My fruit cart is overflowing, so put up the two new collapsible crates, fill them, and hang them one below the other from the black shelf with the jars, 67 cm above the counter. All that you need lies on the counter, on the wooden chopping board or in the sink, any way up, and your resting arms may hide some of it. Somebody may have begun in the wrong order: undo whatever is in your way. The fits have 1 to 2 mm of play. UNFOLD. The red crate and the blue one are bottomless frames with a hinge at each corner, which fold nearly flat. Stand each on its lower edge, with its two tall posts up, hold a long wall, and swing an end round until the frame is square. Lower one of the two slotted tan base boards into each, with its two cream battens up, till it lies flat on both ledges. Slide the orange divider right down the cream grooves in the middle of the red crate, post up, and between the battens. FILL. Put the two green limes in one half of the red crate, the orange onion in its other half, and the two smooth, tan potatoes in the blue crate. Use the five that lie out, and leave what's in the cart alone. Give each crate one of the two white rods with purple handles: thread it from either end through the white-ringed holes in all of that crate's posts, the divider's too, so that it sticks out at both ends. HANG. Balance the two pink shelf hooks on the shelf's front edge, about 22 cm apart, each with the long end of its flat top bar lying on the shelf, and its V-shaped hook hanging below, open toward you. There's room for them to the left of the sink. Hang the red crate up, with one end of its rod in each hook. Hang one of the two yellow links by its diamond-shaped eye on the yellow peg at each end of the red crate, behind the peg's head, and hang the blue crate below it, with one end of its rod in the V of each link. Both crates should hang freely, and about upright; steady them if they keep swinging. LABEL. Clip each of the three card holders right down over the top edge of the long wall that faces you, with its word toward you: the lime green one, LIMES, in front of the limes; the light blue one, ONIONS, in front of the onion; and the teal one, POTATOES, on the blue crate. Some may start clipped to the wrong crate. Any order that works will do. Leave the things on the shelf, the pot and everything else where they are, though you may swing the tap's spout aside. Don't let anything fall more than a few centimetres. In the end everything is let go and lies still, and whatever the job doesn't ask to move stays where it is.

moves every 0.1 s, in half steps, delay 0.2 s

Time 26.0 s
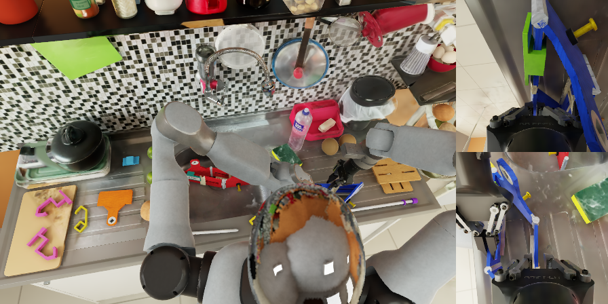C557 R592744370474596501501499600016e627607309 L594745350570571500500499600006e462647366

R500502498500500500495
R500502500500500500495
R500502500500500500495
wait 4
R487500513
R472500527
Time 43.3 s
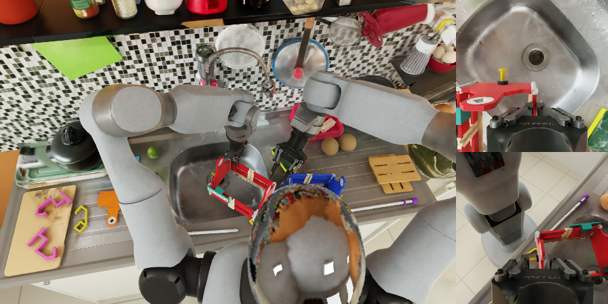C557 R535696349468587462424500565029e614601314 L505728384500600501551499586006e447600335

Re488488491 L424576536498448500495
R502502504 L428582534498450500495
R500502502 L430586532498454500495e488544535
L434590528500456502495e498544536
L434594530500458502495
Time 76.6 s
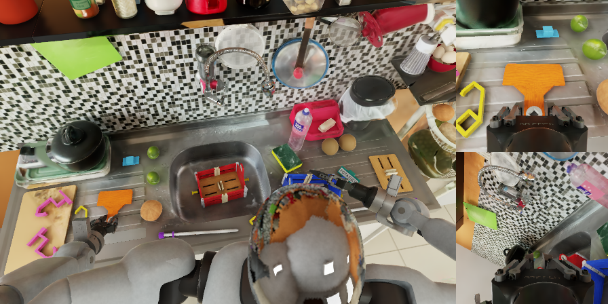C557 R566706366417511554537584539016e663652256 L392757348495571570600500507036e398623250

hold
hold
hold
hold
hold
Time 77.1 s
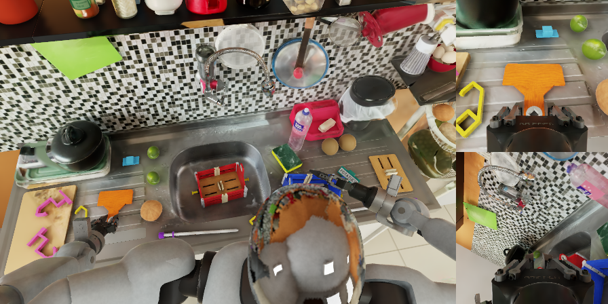C557 R566706366417511554537584539016e663652256 L393757348495571570600500507036e398622249

L500472500
L500444500
L509428517509510511490
L524428531515520521490
L543438549524532533490
L555444563534542544490
L566456566535548546490
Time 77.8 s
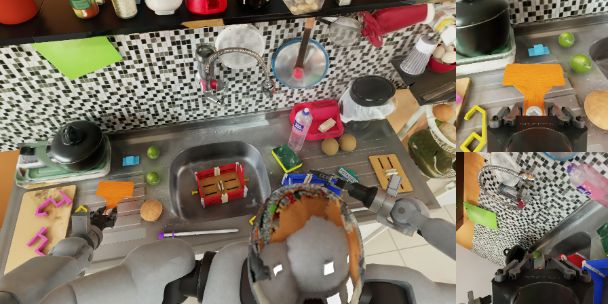C557 R566706366417511554537584539016e663652256 L396743352495565576599512497036e403618245

L566460566535548546490
L563462564535546548490
L557464561535546548490
L555468557535546548490
L553472555537546550490
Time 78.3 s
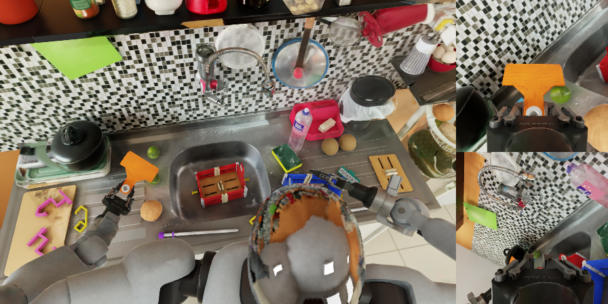C557 R566706366417511554537584539016e663652256 L413731369511538592575558468036e396626250

L553476551537546550490
L551480549535546550490
L552482545537546550490
L552482543537546550490
L554490537537546550490
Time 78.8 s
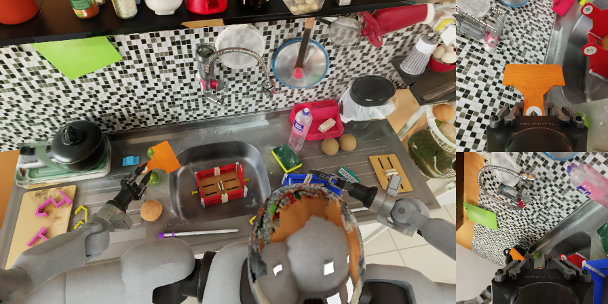C557 R566706366417511554537584539016e663652256 L431724382541518590524593471036e388638258

L554490535539546550490
L556496529537546550490
L557498527537544550490
L559502521537546550490
L561504517537546550490
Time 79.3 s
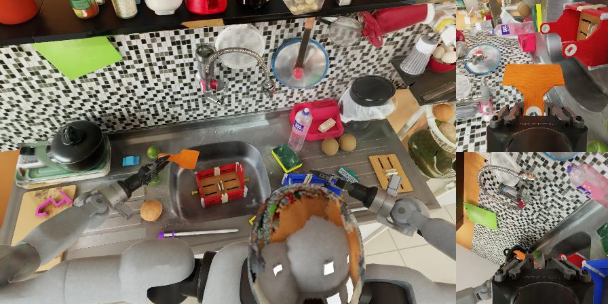C557 R566706366417511554537584539016e663652256 L449723389570517570472596505036e383648270

L561508515539546550490
L563512512539548548490
L566516506537548548490
L568518502535546550490
L570518498537546550490
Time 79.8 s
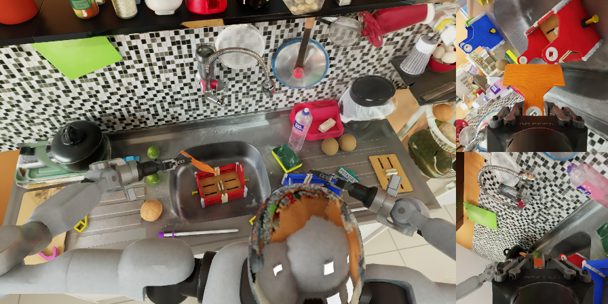C557 R566706366417511554537584539016e663652256 L466728390584534542446565554036e381656281

L577518492537548548490
L577522490535548546490
L579522488535550546490
L565516488528540538490
L551508489521528527490
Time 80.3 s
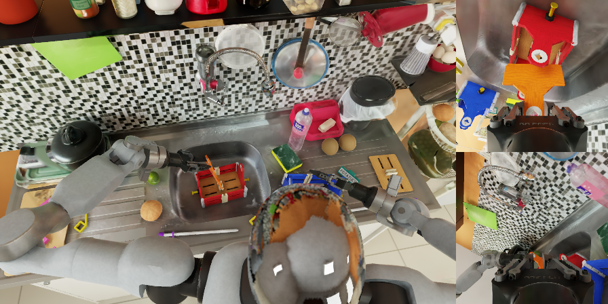C557 R566706366417511554537584539016e663652256 L483736389575562523459517589036e382664294

L524504495509514513490
L512496497
L498498504
L496498504
L498498504
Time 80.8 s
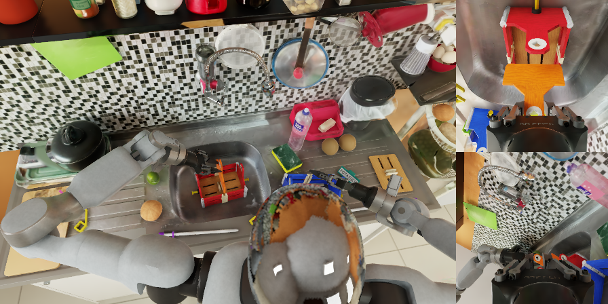C557 R566706366417511554537584539016e663652256 L492738387568571518474500596036e384669302

L498498504
L498498502
L498500502
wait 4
L498514500502498498490
L494526500
L494542494
L498546498
L500548498
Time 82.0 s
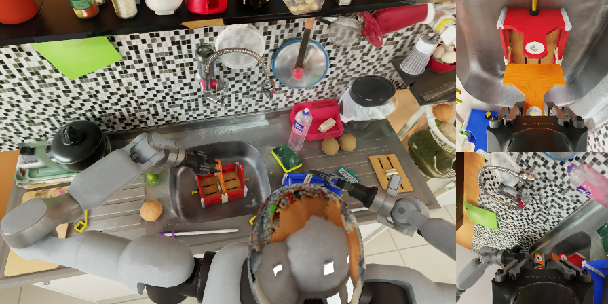C557 R566706366417511554537584539016e663652256 L491740388568570520473499596036e383668302

L500546496
L498546498
L500546498
L500540498
L500532498
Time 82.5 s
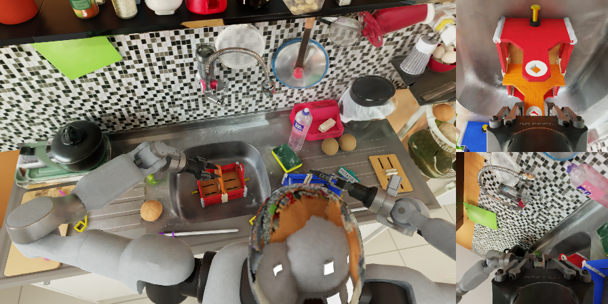C557 R566706366417511554537584539016e663652256 L491751388568570520473499596036e384670303

L500518498
L500510498
L500506498
L500506498
L500504498
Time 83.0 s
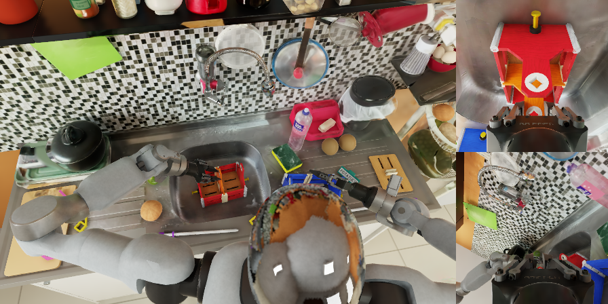C557 R566706366417511554537584539016e663652256 L491755388568570520473499596036e384671305

L500504498
L500504498
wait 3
L500502500500500500517
L500502500500500500517
L500500498500500500514
hold
hold
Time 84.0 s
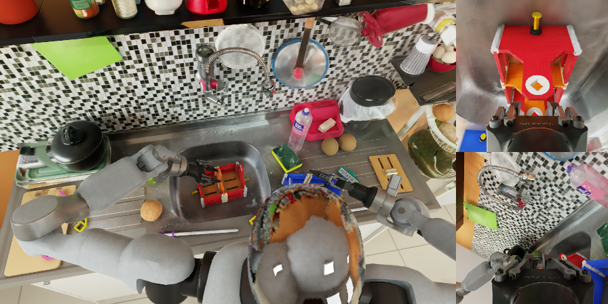C557 R566706366417511554537584539016e663652256 L491756387568571520473500596049e384671305

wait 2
L482480495
L464462492
L437448482
L422446468500502504500
L399462448497502510540
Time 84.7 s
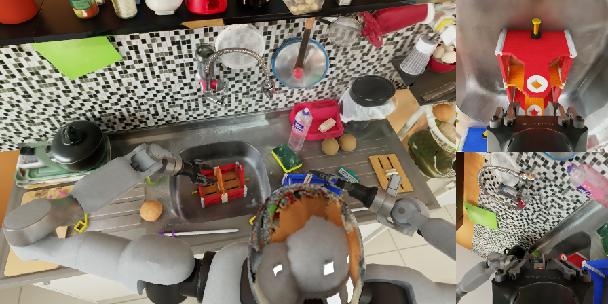C557 R566706366417511554537584539016e663652256 L486751385568571519473500596052e383668299

L393474438499506514540
L386486429497506516537
L388486430497506514518
L384488429497504514507
L382488431495504516500
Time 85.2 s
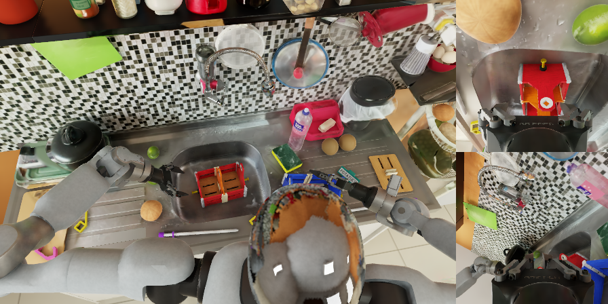C557 R566706366417511554537584539016e663652256 L459744370561577515477499597095e382654278

L382488433495504516500
L383488435497504516500
L405492447497504512500e524448461
L428494460497502510500e519458477
L463498480
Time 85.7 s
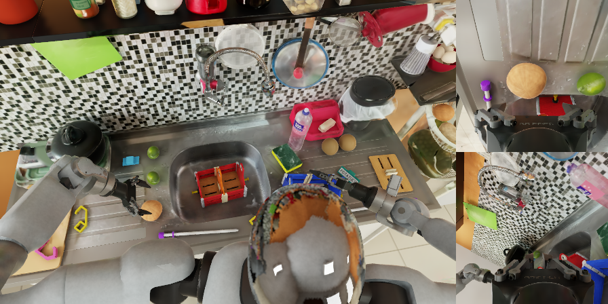C557 R566706366417511554537584539016e663652256 L430741353552585510482499598099e386641262

L484498495
hold
hold
L510522503
L522544505
L530554502
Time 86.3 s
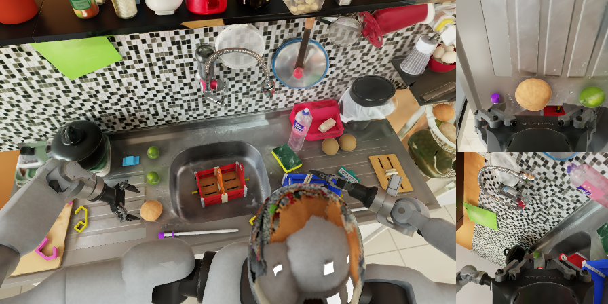C557 R566706366417511554537584539016e663652256 L424741349548587509483499598099e388637260

L528550500
L522540499
L520532499
L512518499500500498460
L506508496498500498460
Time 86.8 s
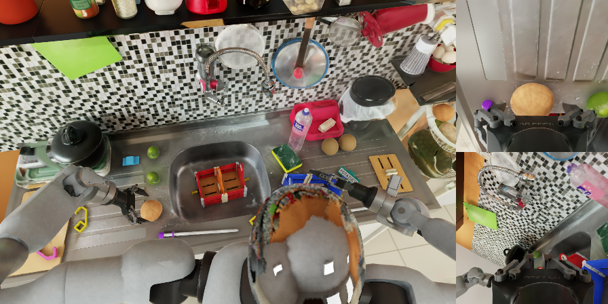C557 R566706366417511554537584539016e663652256 L429752350548587509483499599099e386639265

L500502498498500500467
L500500500500500500486
L500500500500500500487
L500500500500500500487
L500500500500500500487
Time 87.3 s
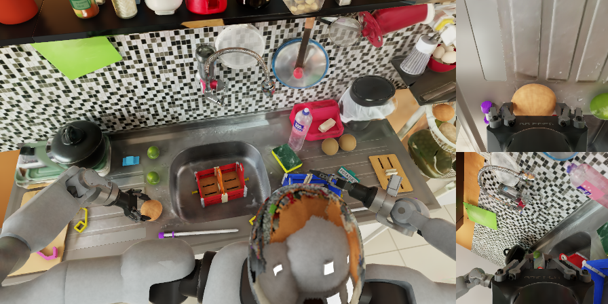C557 R566706366417511554537584539016e663652256 L430753350549587509483499599070e386640265

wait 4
L500474500
L500448500
L511432523502502504490
L524436539502504506490
L552446575504508508490
L567458598501510512490
L580464609501512514490e475578621
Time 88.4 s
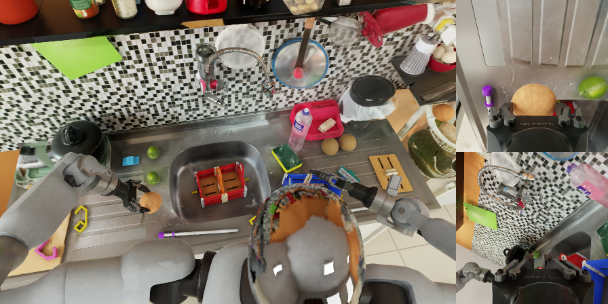C557 R566706366417511554537584539016e663652256 L433741355546589508484500599070e386642267

L580468611503512516490e486602635
L590472605503512516490
L601474600503512516490
L611478586503512516490
L618484577503514522490e563446664
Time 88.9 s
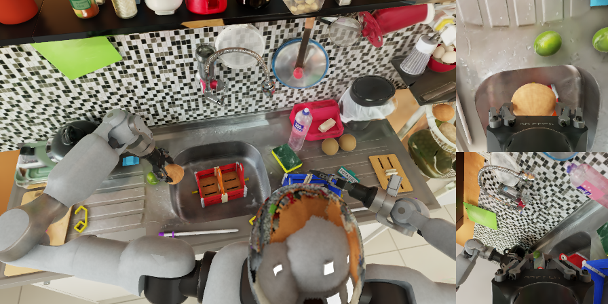C557 R566706366417511554537584539016e663652256 L452735380532595503495498600070e384664299

L631496557500518530490e581422669
L644502546502520536490e604414674
L639510520504520532490e628324639
L620522497503514526490
L584522495503508526490e651308565
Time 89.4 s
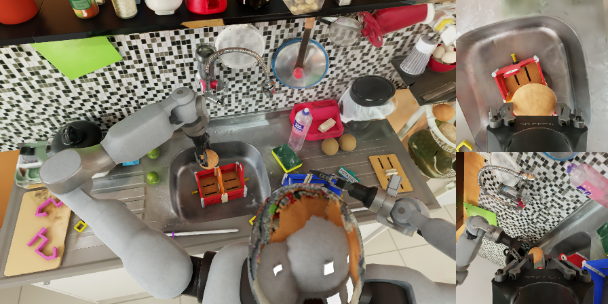C557 R566706366417511554537584539016e663652256 L485735392515599501509498600070e401658335

L560518495505508524490e640366544
L520510503503502512490
L502502504
L498498506
L500496504
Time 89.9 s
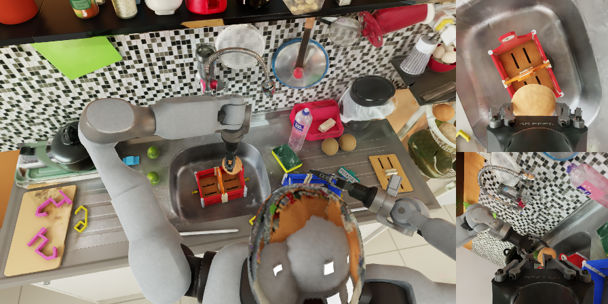C557 R566706366417511554537584539016e663652256 L503739390500600501517499599070e428627349

L500496502
L500496502
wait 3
L500528502
L500556502
L500584496e527516524
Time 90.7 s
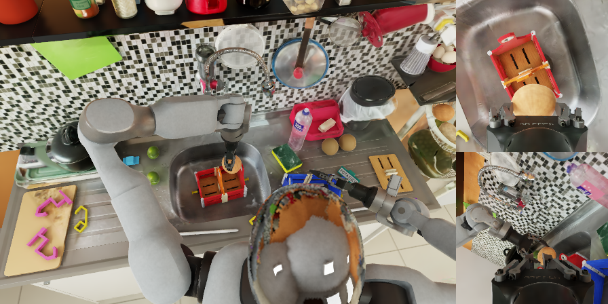C557 R566706366417511554537584539016e663652256 L502739391500600502516498599070e428628349

L500594496e537514526
L496592498
L496590496
L500582498e537522526
L500578498e545514525
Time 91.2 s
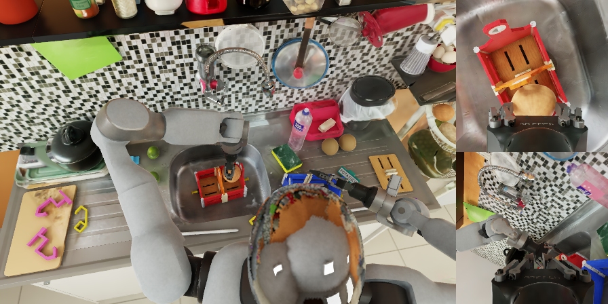C557 R566706366417511554537584539016e663652256 L502760391500600502516498599070e433633354

L498558502
L498544498
L502522498498502500517
L502512498498502500517e518494505
L500508498500502500512e516490503
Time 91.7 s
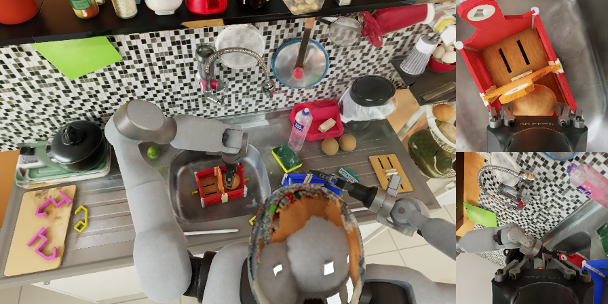C557 R566706366417511554537584539016e663652256 L502774391500600501516499599072e439638359

hold
hold
L500502494
L500502496
hold
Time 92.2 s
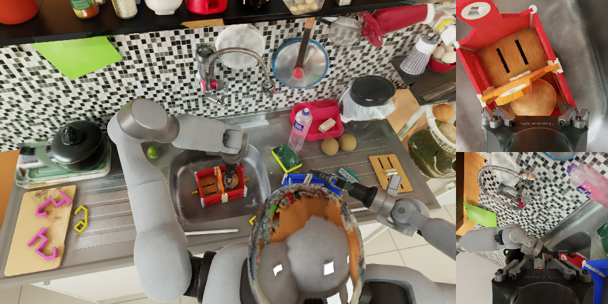C557 R566706366417511554537584539016e663652256 L502775392500600501516499599086e441637359

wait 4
L500476500
L500452500
L498414502500494500500e502428470
L496394500498490498500e502412458
L482386503498470496500
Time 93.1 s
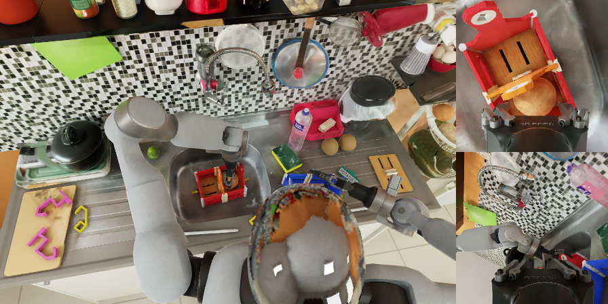C557 R566706366417511554537584539016e663652256 L502769391500600500516500599086e440633357

L466392498496448496500
L458406496498436496484e458438436
L460416496502432494484e504404426
L440440495506428500488
L432454496508426502500
